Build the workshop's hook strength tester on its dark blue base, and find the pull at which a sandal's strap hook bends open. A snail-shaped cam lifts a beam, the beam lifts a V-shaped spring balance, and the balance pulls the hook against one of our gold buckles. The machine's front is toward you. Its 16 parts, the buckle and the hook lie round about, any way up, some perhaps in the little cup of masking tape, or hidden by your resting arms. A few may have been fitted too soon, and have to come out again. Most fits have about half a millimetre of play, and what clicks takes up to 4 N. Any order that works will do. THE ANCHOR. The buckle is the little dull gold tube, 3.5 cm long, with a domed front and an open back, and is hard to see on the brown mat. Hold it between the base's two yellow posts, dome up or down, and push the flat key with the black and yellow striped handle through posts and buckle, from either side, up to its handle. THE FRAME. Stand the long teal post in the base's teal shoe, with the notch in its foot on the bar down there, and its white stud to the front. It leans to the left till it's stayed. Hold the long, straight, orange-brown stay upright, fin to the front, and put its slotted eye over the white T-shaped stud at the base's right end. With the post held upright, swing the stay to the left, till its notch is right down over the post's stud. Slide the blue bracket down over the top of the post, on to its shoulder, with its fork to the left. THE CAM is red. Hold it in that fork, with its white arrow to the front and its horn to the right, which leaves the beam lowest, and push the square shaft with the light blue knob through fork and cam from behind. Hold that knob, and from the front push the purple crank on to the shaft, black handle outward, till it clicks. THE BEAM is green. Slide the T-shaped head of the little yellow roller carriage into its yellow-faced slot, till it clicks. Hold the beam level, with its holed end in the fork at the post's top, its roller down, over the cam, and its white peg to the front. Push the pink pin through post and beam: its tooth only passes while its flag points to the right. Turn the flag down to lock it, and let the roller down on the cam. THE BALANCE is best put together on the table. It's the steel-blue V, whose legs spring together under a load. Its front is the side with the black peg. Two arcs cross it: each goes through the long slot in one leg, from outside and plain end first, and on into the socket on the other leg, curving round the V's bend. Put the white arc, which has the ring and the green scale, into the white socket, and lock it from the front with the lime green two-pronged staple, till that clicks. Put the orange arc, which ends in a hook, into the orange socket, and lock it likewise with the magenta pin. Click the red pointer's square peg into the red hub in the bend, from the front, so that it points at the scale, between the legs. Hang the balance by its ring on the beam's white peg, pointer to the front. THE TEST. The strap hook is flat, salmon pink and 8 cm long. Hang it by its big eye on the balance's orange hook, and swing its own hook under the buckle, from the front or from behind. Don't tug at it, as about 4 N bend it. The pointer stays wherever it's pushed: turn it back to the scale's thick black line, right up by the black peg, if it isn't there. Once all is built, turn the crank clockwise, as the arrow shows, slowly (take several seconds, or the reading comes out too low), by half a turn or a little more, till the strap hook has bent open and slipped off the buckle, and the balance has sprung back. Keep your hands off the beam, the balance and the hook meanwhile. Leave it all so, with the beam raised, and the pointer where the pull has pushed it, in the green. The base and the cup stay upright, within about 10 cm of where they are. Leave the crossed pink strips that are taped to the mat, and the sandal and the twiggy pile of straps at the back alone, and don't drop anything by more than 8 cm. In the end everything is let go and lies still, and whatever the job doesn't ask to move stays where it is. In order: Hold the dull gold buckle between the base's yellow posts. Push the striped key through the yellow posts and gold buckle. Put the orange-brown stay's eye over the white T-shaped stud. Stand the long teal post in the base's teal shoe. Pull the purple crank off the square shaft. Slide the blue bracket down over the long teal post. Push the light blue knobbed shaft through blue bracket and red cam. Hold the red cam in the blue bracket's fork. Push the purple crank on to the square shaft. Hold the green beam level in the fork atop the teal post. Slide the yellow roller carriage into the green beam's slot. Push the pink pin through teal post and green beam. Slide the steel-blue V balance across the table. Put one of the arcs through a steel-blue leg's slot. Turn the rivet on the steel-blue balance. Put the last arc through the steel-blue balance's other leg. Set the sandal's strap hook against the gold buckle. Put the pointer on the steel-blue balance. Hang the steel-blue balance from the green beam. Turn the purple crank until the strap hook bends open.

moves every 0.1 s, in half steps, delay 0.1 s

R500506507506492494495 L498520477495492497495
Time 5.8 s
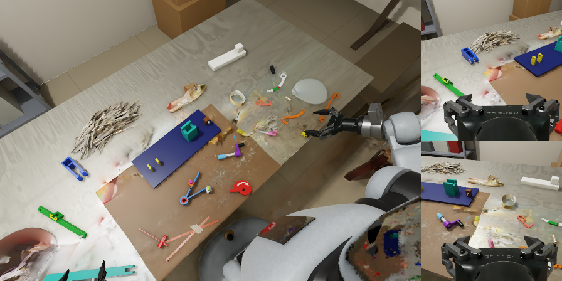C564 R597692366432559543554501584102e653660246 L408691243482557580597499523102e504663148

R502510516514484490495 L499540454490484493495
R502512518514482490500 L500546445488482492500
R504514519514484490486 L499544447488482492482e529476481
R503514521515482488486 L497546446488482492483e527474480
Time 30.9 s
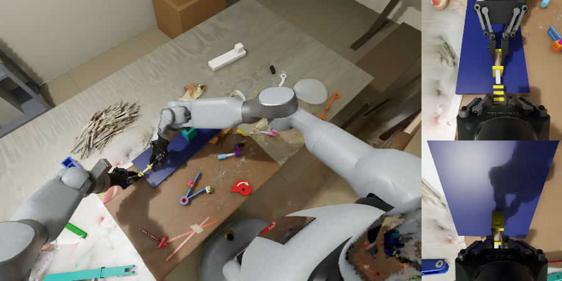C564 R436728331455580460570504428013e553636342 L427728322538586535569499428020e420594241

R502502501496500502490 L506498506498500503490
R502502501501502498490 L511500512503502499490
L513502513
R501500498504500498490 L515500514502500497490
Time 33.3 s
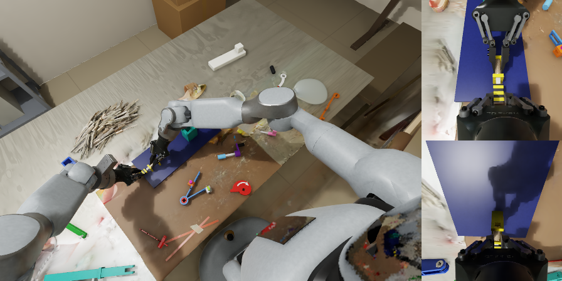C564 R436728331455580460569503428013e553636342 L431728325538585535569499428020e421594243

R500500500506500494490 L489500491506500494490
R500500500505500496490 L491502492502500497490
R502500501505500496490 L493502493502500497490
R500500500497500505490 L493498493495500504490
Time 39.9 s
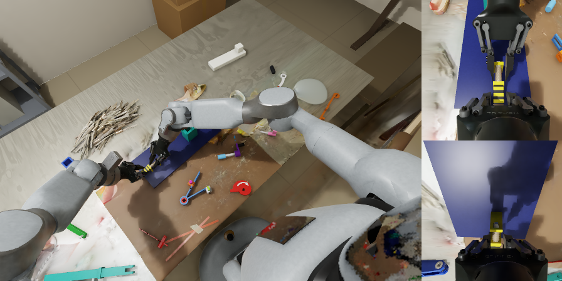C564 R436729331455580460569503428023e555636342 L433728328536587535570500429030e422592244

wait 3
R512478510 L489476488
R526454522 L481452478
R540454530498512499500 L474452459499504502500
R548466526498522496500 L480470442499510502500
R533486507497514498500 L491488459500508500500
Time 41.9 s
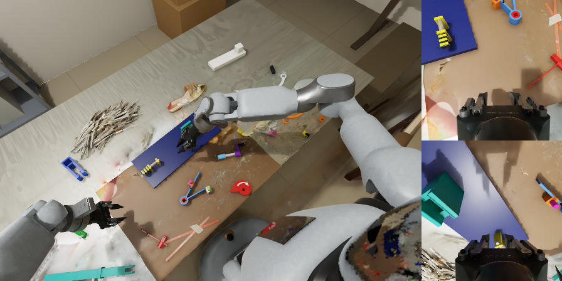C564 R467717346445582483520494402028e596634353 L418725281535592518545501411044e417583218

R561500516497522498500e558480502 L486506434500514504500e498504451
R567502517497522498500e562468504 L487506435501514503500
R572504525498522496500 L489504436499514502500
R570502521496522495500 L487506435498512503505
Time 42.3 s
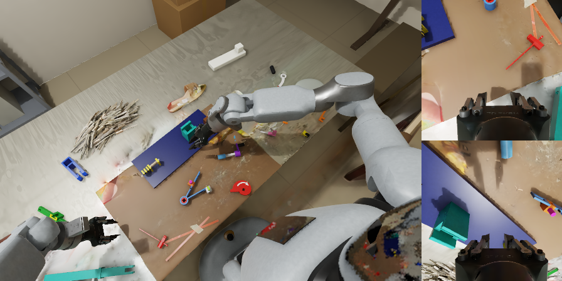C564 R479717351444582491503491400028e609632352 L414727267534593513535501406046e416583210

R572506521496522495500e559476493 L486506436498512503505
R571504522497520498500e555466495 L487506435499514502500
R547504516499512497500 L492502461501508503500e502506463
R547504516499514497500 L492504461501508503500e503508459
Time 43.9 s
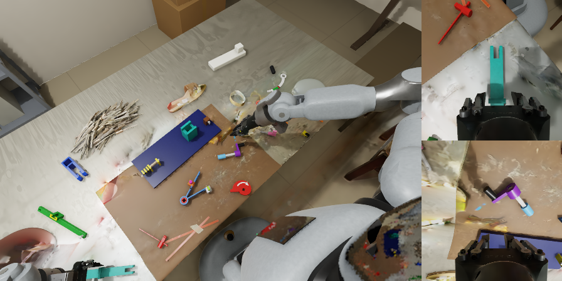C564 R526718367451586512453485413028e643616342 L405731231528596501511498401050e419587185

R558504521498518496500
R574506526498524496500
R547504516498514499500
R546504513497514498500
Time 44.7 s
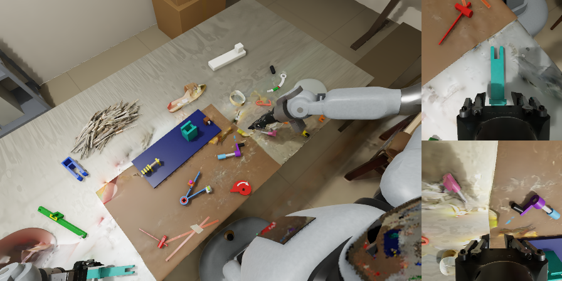C564 R547719376458588521433485428028e654611333 L406731231528596501511498401050e420587185

R561506520497518498500 Le502508489
R575508527498524496500 Le503508488
R549506517498516496500
R547506516497514498500
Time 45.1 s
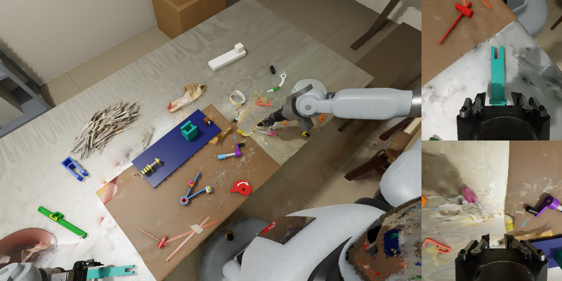C564 R558719379462589524424485437028e659609329 L406730232528596501511498401050e420588184

R562508521497518498500
R580508530498524496500
R550508518498516496500
R550508518498514496500
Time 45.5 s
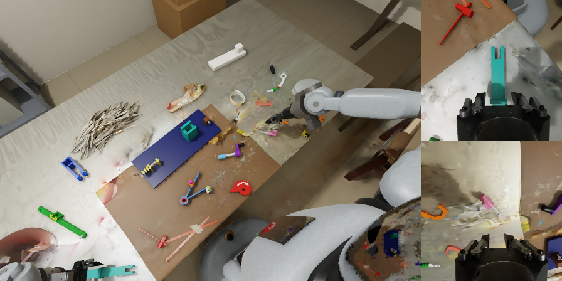C564 R569720384466590527417484447028e662607326 L406730232528596501511498401050e420588184

R561508520498518496500
R580508528496524495500
R551508516497516498500
R552508519498516496500
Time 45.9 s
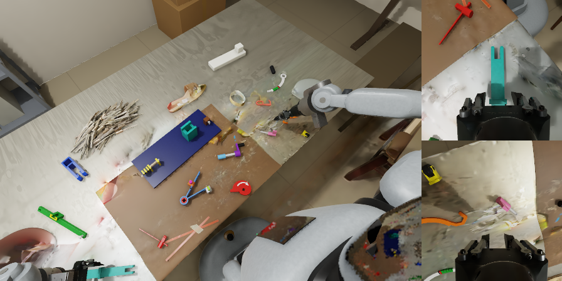C564 R579720388471591529411485458028e664605323 L406731232528596501511498401050e420588184

R564508520498520496500 Le502508489
R578508527496522495500 Le502508489
R553508517498514496500
R552508519498516496500
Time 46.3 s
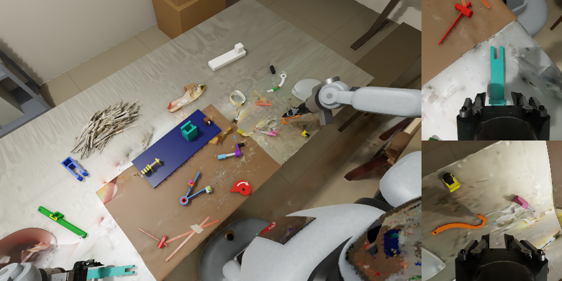C564 R590721392476592530406486469028e666604320 L406731231528596501511498401050e420589183

R564508520498520496500
R580508528498524496500
R554506516498514496500
R553508517498516496500
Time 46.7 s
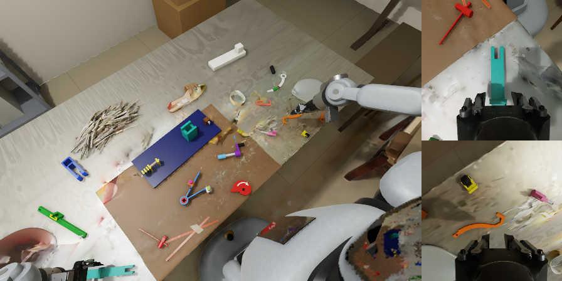C564 R601722396481593532403487482028e667603318 L406731232528596501511498401050e420589183

R562508521495520497500
R578508527496524495500
R580508528497526493500
R577510528496528495500
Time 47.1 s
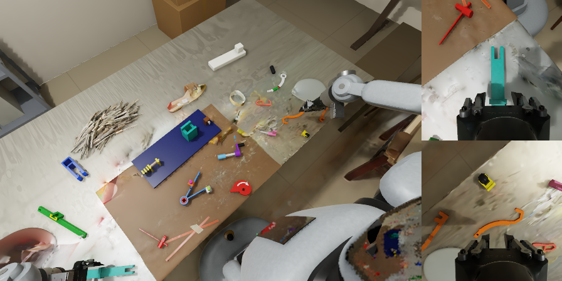C564 R613723400488594531401489496028e668602318 L406731232528596501511498401050e420589182

R564510522498524496500
R564512522496526495500 Le501508491
R567516522494532494500 Le502508489
R550512518498522496500
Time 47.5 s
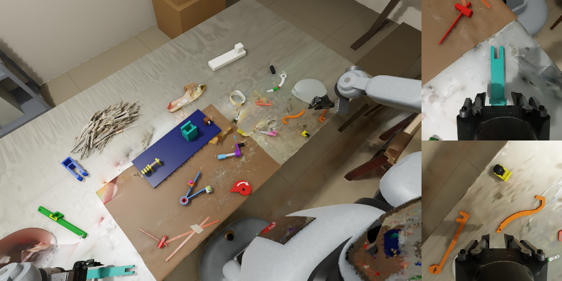C564 R626725404496595530402491515028e667603318 L406731231528596501511498401050e420590182

R547514516498524496500
R559518516494532494500
R543512514496522495500
R539512513498520496500
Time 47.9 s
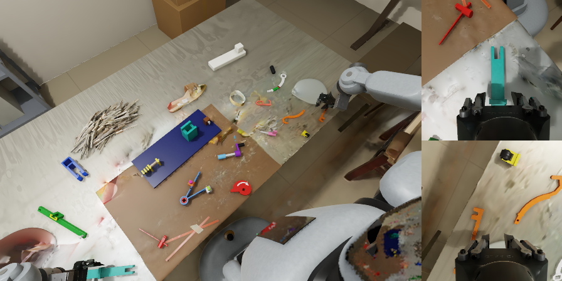C564 R635727408504596528406494533028e665604321 L406731232528596501511498401050e420590181

R542514513496524495500
R546514513496524495500
R528508508498512496500e495516504
R525508506498510496500e497516501
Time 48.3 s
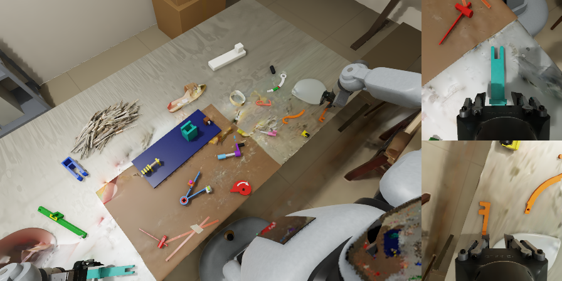C564 R642729410510596525412497546028e663606324 L406731232528596501511498401050e420590181

R521510504497512498500
R524510504498512499500
R521506504498510499500
R518506502498508499500
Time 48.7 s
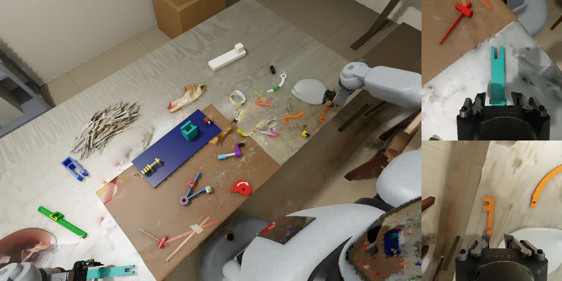C564 R645730412512596523415498553028e663608324 L406731231528596501511498401050e420590181

R512506503499508497500
R512504503499508497500
R511504502498506499500 Le503508492
R515504503498506499500 Le502508489
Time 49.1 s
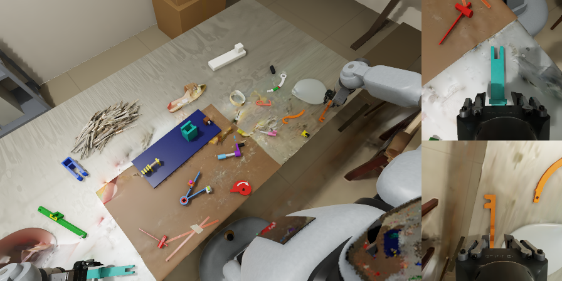C564 R648731412514596522418499557028e662609325 L406731231528596501511498401050e420590181

R511504502
R504504500
hold
hold
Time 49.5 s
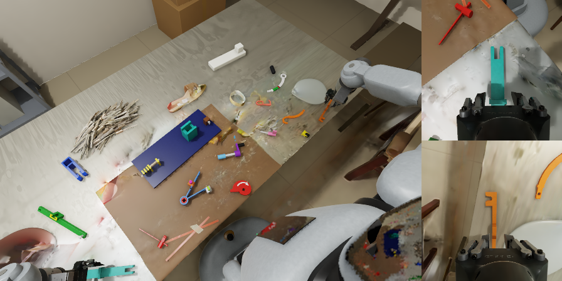C564 R649731413515596522419500559028e661610326 L406731231528596501511498401050e420591181

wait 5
R506518502 L504516500
R511536505 L508534503
R511538505 L506534499
R509530504 L503526499e495506516
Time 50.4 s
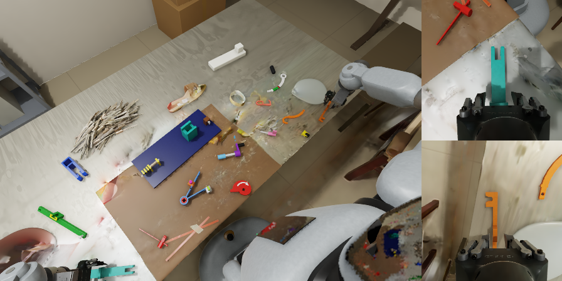C564 R650735413515597521419500559028e660611327 L407735232529596501510498401050e419591183

R507516504 L500516500
R504510500 L499508502
R503504502500500500473 L496502502501500503460
R502502501500500500473 L496500502501500503460
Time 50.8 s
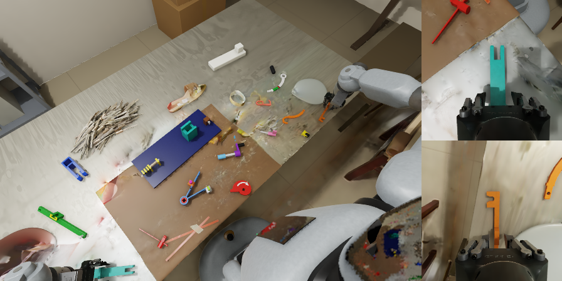C564 R651739414515597521419500559023e659613328 L408738231528596501510498401045e419592185

R502500501500500500482 L500500504502500501460
R500500500500500500492 L500500500501500498473
R499500502501500498492 L500500500501500498473
R499500502501500498492 L500500500500500500473
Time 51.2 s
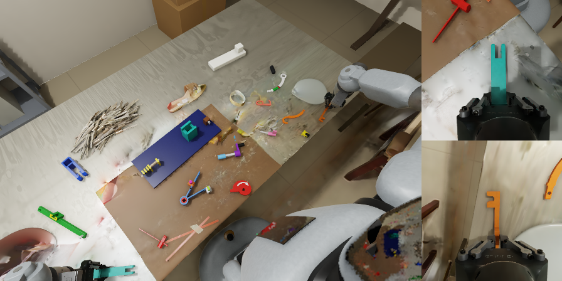C564 R651739414516597521419500559009e659613329 L407738232528596501510498401028e419592185

R498482499 L500482500
R498464499 L500464500
R498452503 L498456506
R497452505 L499456509
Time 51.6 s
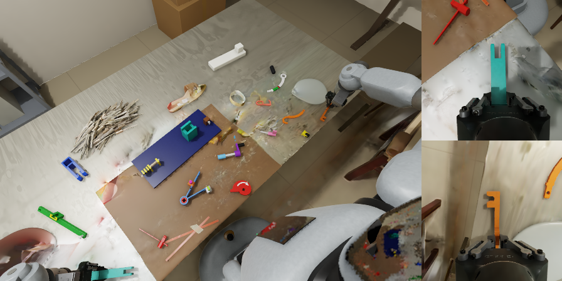C564 R652735413517596521419501559009e660612327 L407733231528596501511498401028e420593180

R495472504 L500474507
R498488503 L501490506
hold
hold
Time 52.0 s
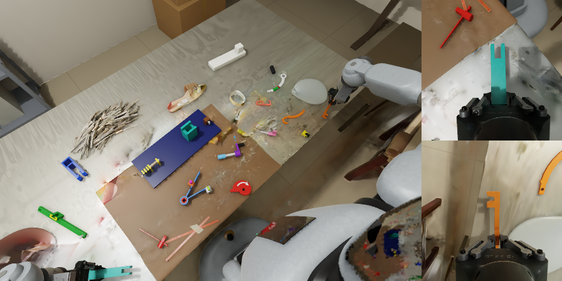C564 R651730414516596521419501559009e661610326 L408729232528596501511498401028e423595174

hold
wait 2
R482486498499508509492 L507474519507490497490
R467474493498514518492 L514450533510482492490
R463466495501514520492 L521442549515478491490e555614419
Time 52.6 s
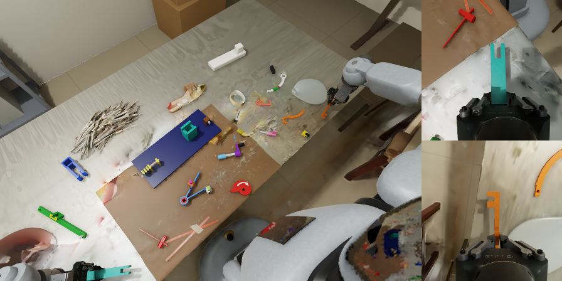C564 R649729413513597520422498562009e662609325 L408726232529596503515499401028e426600169

R466466494500514519492 L517438554517478492490e542576449
R464466493499514521492 L516436549514478493490
R463466495499514521492 L520438544513478491490
R460470491500514519492 L521440545514480490490
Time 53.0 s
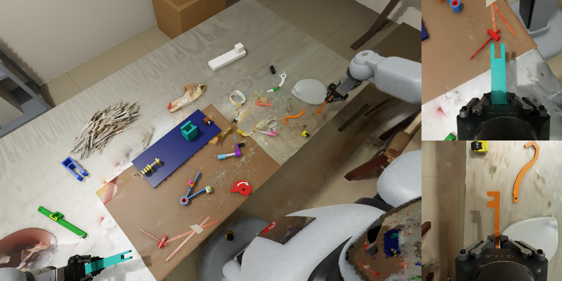C564 R641722411500598518430487570009e664606323 L412714242533593518531507405028e434615157

R455470492500514519492 L523442546514482490490e510498488
R453470491500514519492 L521444545511482490490e507488490
R452472490500514519492 L522450547511484490490
R447476487499514521492 L526452552512486489490
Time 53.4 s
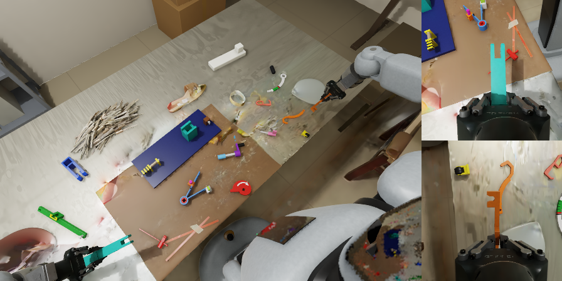C564 R632716409488598518440478577009e666604320 L416702251537588530545512411028e437617154

R444478488499514521492 L527454553512486489490
R466486494500508512492 L515468536509490494490e498484499
R462488492501508510492 L517474537509492494490e493476503
R445484489500512514492 L523470546508492491490
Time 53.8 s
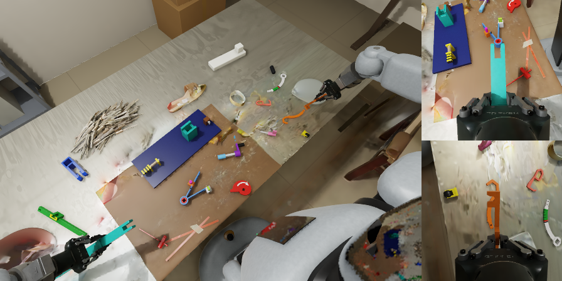C564 R622713407478596519450473582009e668602318 L421695260539583540554515417028e437617154

R433482485500514519492 L530462557510490488490
R455488492499508513492 L520474539507494493490
R457488489500508512492 L520476539507494493490
R444486488499512516492 L526470552511492490490
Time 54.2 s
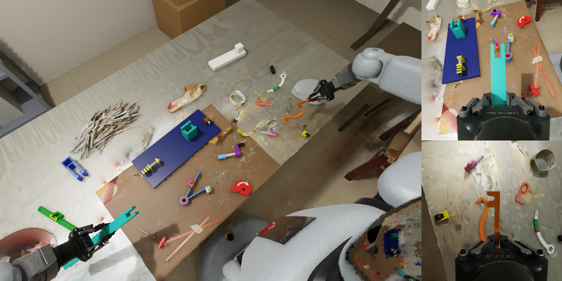C564 R612710405470593520460468586009e668601316 L425689269542578547560515421028e436614155

R431484482500512519492 L529464562512492489490
R455490488500508512492 L522476540507494493490
R457490486500508512492 L520474539507494493490
R444488488499512516492 L527468551510490488490
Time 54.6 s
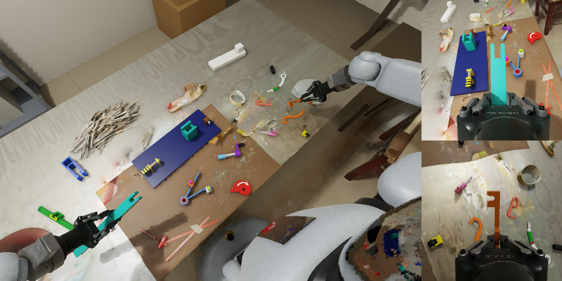C564 R601707402461589523471465589009e669601315 L430683278544571554565516426028e434613157

R432486480498514518492 L530462560512490489490
R455492485497508512492 L522476540507494493490
R455492485499508513492 L522476540507496493490
R444490488499512516492 L524470551509492489490
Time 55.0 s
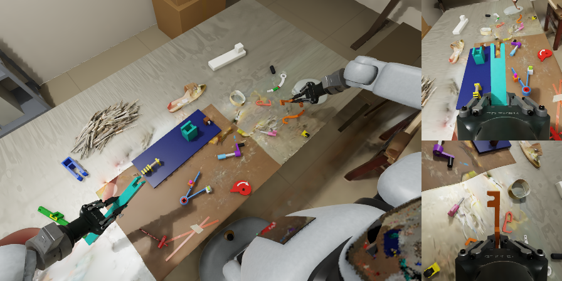C564 R590704400454585525482463591009e669600315 L435677288546564562571516431028e432611159

R433490478498512518492 L531464558512490489490
R456494483498508511492 L523476538507494493490
R456496483498508511492 L524478540508496491490
R442492486499512516492 L525470554510494488490
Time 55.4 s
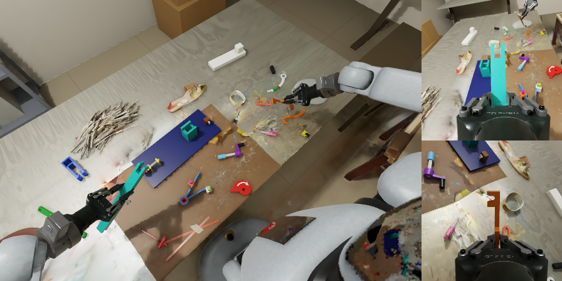C564 R579701398447580529494462592009e669600315 L439671298546557568576515436028e430607162

R431494477497512519492 L531468558510496488490
R454498480497508512492 L524482537507498493490
R454500482498508511492 L524484537507498493490
R443496485499512516492 L529478552509498487490
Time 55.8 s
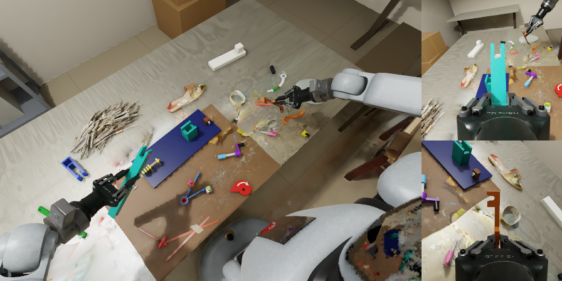C564 R568699396441574533505463593009e669601316 L444666308548549573579514440028e426600168

R430496476497512519492 L532470561510500488490
R454500480497508512492 L517486537507500493490
R454498482500508512492 L517486540507500493490
R445496486499512516492 L522478555510498488490
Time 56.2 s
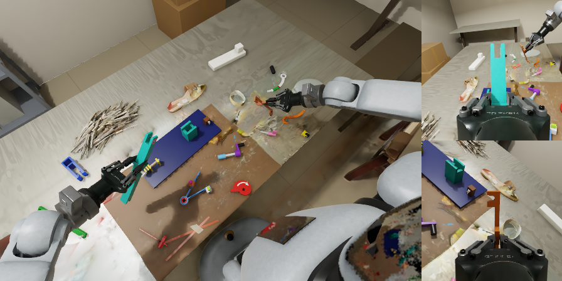C564 R557697393436567538517465592009e668602318 L450661317551540576580511441028e421592178

R430498476498512518492 L528472563511500486490
R451500480497508512492 L516486541505500492490
R452498479497506512492 L515484543507500493490
R445494486499512516492 L521476556510500488490
